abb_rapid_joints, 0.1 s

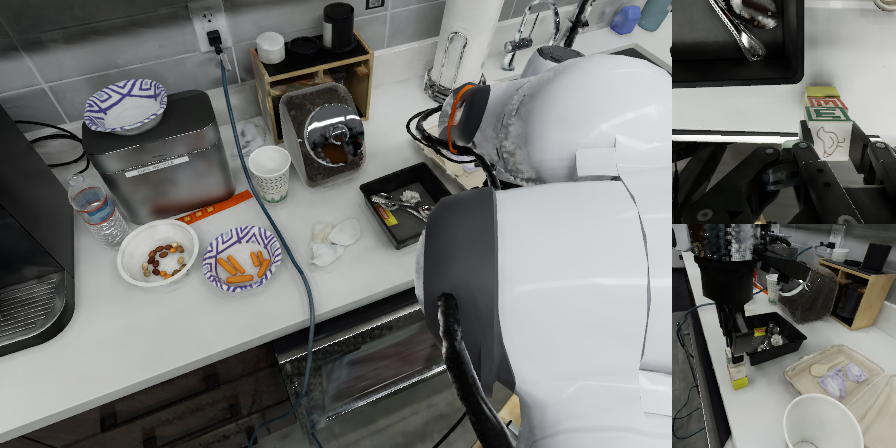R joints -7 18 -49 -118 19 130 132, 342 -470 87, 1 1 -100, -33 -94 -1, 30. Camera 165 112 759, 43 -41 -80, -68 -73 0
MoveAbsJ [-7.0,18.2,-49.2,-118.4,18.8,130.0,132.0], vmax, fine, tool0;
g_MoveTo 30.0;

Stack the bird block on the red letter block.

MoveAbsJ [-6.9,18.3,-49.6,-117.9,17.9,129.9,132.7], vmax, fine, tool0;
g_MoveTo 0.3;
